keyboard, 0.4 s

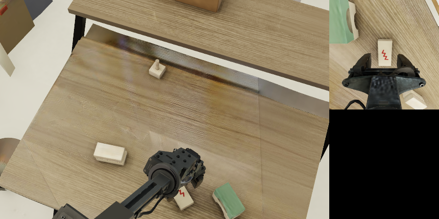R 33 801 232, 1 100 1, -87 1 -49, 53. Camera 847, 0 89 45, 100 0 0

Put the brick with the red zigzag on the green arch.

> d1 f4 s1
